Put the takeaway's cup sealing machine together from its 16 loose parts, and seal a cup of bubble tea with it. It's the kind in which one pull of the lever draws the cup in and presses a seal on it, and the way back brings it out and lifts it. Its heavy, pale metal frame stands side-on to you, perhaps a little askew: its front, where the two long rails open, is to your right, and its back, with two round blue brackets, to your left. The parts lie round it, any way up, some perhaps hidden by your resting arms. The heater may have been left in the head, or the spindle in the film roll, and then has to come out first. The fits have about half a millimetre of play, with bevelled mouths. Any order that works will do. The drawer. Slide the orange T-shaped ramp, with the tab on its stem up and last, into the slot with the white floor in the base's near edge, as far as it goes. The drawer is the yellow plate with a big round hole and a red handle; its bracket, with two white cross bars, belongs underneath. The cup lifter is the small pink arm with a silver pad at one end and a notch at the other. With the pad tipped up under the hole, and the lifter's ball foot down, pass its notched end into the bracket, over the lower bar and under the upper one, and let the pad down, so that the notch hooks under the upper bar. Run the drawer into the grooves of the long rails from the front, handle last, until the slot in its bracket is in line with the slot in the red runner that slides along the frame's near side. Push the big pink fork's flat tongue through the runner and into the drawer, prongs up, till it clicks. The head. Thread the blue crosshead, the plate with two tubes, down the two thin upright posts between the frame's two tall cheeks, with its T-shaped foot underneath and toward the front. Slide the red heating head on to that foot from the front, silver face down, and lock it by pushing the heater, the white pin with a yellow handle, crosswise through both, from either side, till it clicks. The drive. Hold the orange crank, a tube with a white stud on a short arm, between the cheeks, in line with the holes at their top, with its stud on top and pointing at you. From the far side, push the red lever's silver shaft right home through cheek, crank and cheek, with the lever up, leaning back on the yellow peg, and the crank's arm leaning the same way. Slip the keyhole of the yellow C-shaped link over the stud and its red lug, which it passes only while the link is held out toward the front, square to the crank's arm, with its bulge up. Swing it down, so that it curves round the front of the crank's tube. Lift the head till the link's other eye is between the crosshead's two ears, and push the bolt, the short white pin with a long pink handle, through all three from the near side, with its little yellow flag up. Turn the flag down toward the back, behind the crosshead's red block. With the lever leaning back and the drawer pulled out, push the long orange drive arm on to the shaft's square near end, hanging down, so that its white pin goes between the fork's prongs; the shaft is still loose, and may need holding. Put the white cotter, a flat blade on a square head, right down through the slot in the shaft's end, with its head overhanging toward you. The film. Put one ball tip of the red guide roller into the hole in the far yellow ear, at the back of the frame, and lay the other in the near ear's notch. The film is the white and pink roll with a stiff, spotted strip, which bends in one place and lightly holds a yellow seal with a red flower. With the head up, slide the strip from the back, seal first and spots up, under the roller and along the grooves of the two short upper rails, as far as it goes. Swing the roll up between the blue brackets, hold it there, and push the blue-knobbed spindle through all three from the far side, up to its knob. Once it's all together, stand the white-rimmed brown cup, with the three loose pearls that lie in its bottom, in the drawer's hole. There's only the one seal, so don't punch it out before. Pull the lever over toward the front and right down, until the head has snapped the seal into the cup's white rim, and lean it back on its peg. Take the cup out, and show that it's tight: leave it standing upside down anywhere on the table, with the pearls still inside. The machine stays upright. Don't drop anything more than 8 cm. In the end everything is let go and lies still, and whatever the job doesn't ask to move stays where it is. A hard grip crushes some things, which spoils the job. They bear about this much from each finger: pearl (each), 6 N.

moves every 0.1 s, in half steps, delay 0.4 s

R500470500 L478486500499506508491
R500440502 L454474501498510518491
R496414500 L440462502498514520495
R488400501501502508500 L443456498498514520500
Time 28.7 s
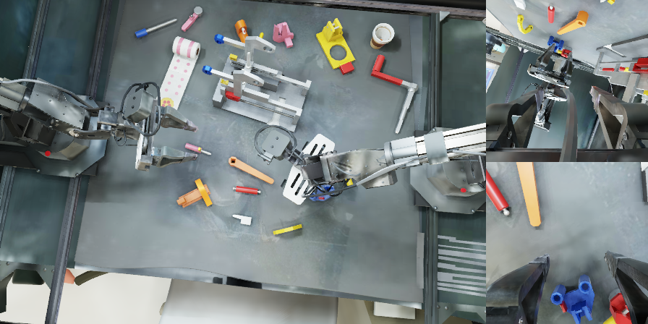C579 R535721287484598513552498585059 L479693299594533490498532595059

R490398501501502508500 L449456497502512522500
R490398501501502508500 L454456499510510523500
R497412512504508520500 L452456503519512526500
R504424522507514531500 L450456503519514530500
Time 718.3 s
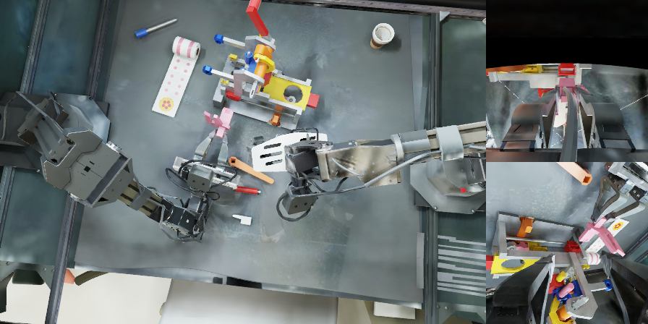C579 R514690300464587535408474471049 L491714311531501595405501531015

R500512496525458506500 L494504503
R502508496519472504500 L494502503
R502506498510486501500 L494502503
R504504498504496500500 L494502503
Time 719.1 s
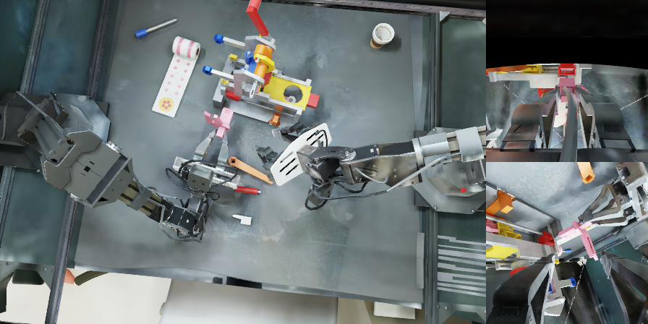C579 R514693300446576536426477437049 L491714311531501595405501531015

R504504498 L496502502
R504504498 L496502502
R504502498
R504504500 L496502502
R504504500
R504504498
hold
R504504498
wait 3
R500500496 L502502504
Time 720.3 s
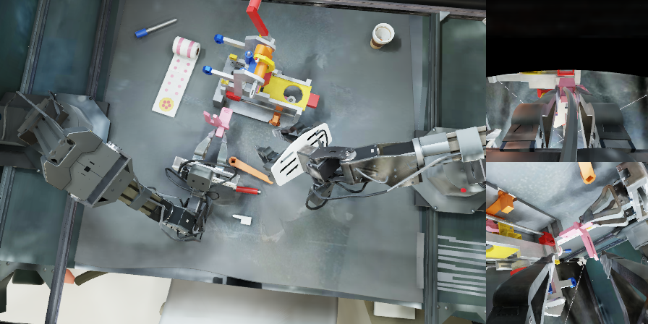C579 R514693300446576537426478437049 L490714311531500595405501531015

L505504512
L505502510
L505504514
L508504515
L507504513
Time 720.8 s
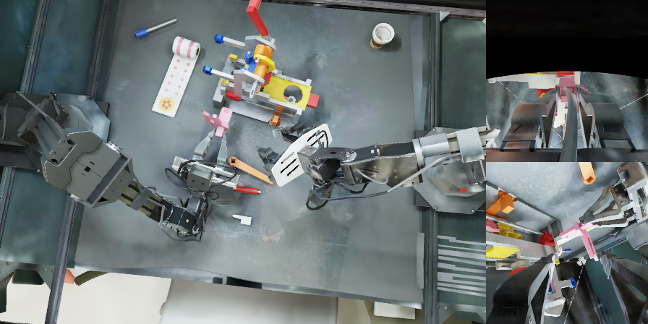C579 R514693300446576537426478437049 L490714311531500595405500531015

L507504513
L507504513
L507504513
L508504515
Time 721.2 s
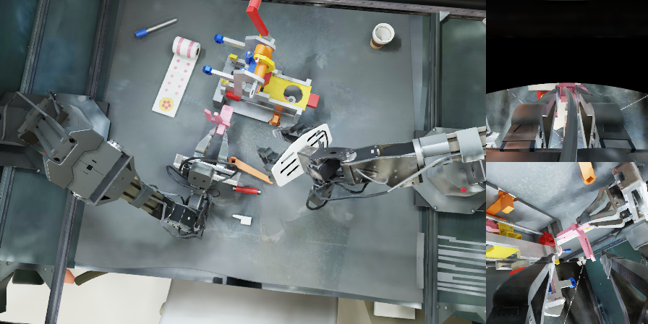C579 R514693300446576537426478437049 L491715313530500595405500530015

L508504515
L507504511
L505502508
L502502504
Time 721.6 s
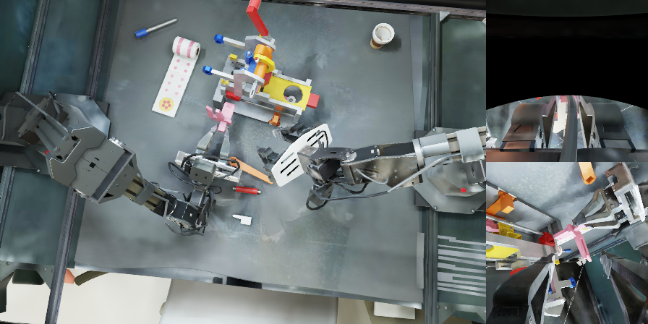C579 R514693300446576537426478437049 L492715315531500595405500531015

L502500504
L502502504
L502500504
L504500502
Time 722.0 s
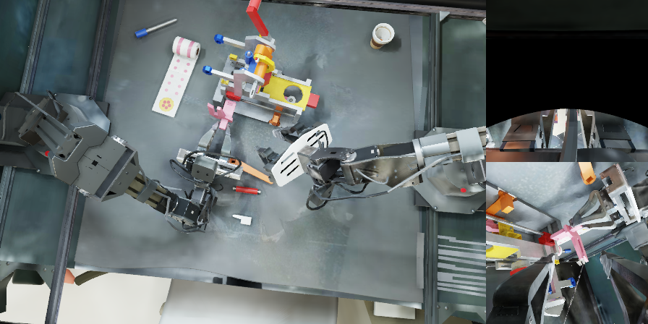C579 R514693300446576537426478436049 L493716316531500595405500531015

L504502504
L502500504
L502500504
L502500504
hold
L503500508498502502507
L505502514
L505498512
L505494514
L507494513
L505492510
L506492516496500498500
L506492519
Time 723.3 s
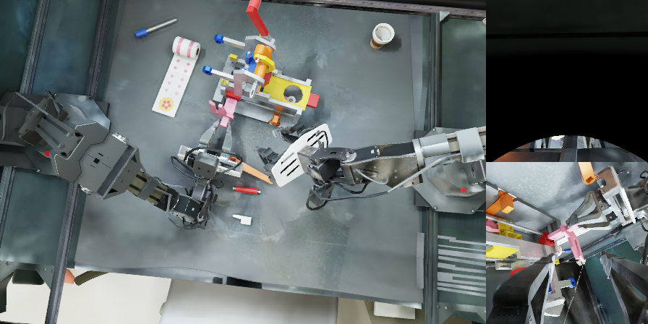C579 R514693300446576537426478436049 L493716318531501595405499531016

L504494520
L502492518
L501492508
L502490504
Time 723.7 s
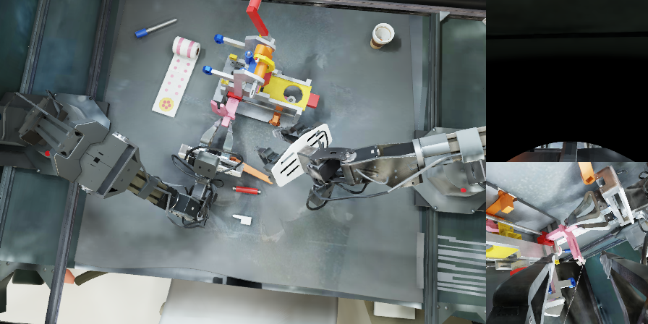C579 R514693300446576537426478436049 L494717318533501594406499533016

L502492504
L503490506
L500492504
L500492504
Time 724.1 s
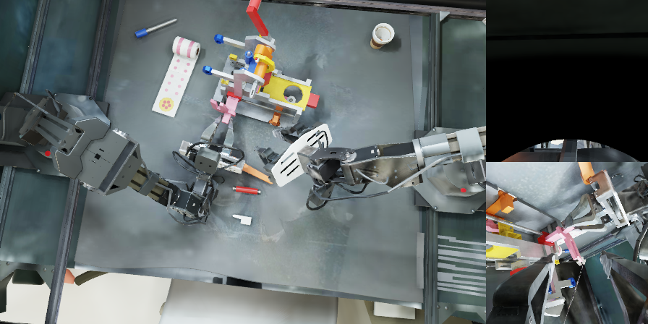C579 R514693300446576537426478436049 L494717320533502595405499533016

L502490504
L502492504
L502492504
L502490504
L502492504
L500492504
L502492504
L502490504
L502492504
L502492504
L500492504
L500490504
L502492504
L502490504
L503490506
L502492504
L502492504
L502490504
L506492503
L512492501
L518492502
L522492500
L524492498
L522494498
L522496496
L522496496
L522496496
L522496496
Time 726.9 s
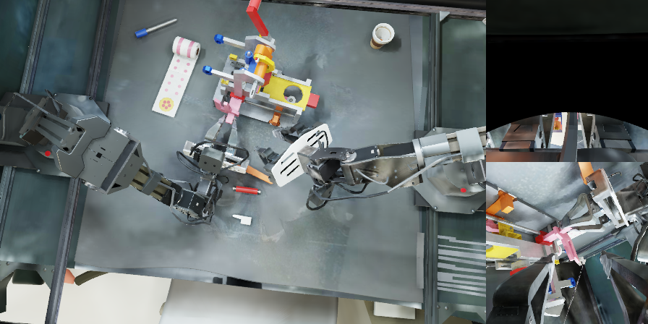C579 R514693300446576537426478436049 L497716320532503595405499532016

L524496496
L522496496
L522498496
L522498496
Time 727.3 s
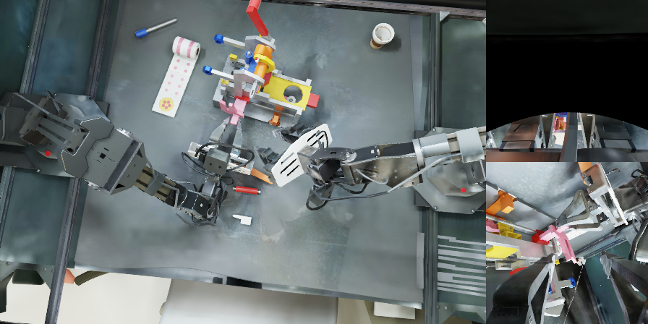C579 R514693300446576536426478436049 L500716319532503595405499532016

L524498496
L522496496
L522498496
L522498496
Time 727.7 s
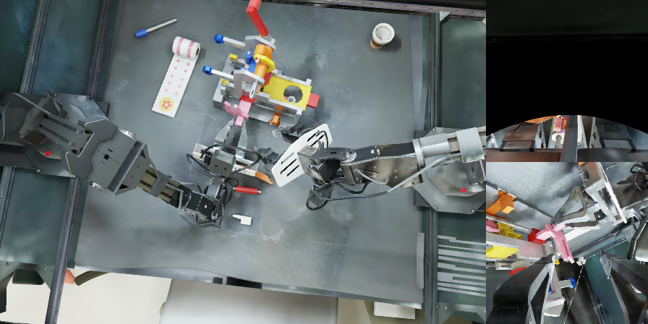C579 R514693300446576536426478436049 L503716318532502595405500532016

L522498496
L522498498
L520498498
L522498498
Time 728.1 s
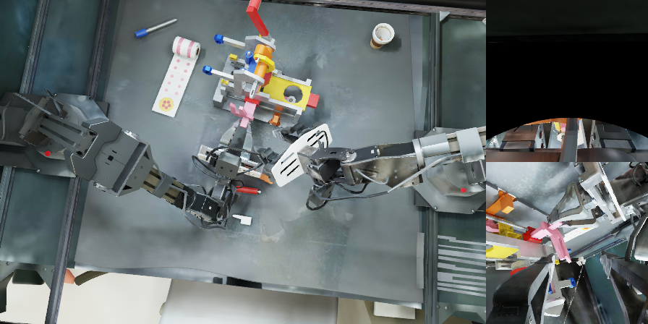C579 R514693300446576536426478436049 L506716317532502595405500532016

L520498498
L520500498
L520500500
L522498500
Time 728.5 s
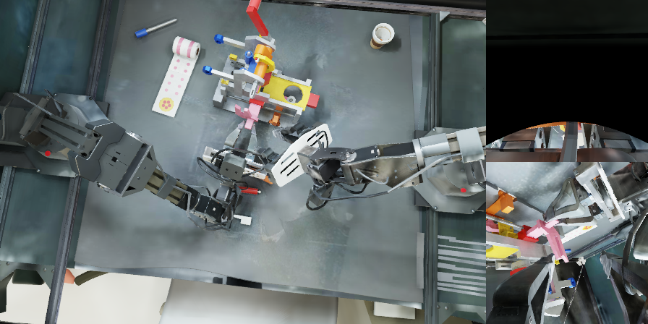C579 R514693300446576536426478436049 L508716316533502595405500533016

L522498500
L522498500
L516498500
L508498503
